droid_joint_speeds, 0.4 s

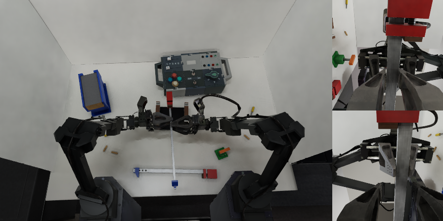R joints 17 19 49 -73 -82 109, 251 -2 213, 0 100 0, 2 0 -100, 42. L joints -16 22 45 -105 84 67, 278 11 208, 1 -100 1, 1 1 100, 15. Camera -20 32 1017, 39 -1 -92, -4 -100 -1

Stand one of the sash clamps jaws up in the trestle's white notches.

[0.00, 0.01, 0.00, 0.00, 0.00, 0.00, 0.38, 0.00, 0.00, 0.00, 0.00, 0.00, 0.00, 1.00]
